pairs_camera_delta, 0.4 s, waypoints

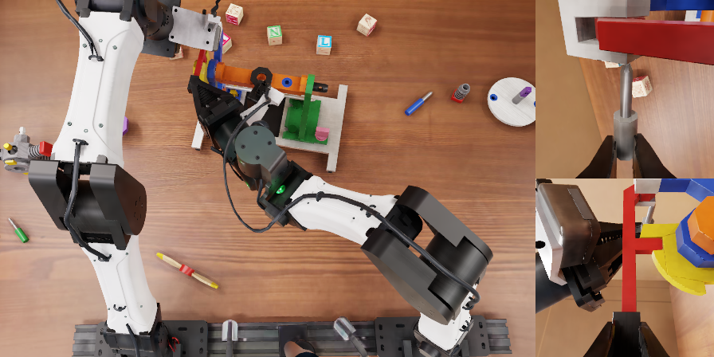R -114 -149 736, -57 -78 25, 2 30 96, 15. L -167 -264 786, 9 -20 98, -17 96 21, 12. Camera 886, -1 -30 -95

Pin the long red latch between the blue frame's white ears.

R: position x=+0 y=+0 z=+0 rotation rx=+0.0 ry=+0.1 rz=+0.0 grip=-15 | L: position x=+0 y=-1 z=-7 rotation rx=+0.5 ry=+0.1 rz=-0.5 grip=-12
